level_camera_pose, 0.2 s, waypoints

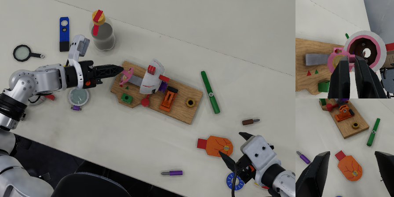R 188 809 108, -54 57 61, 75 1 66, 57. L -71 829 291, 89 35 28, 44 -83 -35, 6. Camera 941, 0 97 26, 100 0 0
R547702277446557561575501566057 L482707323589535528544417465006

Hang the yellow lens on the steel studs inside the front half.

L485705325593523529530408476000
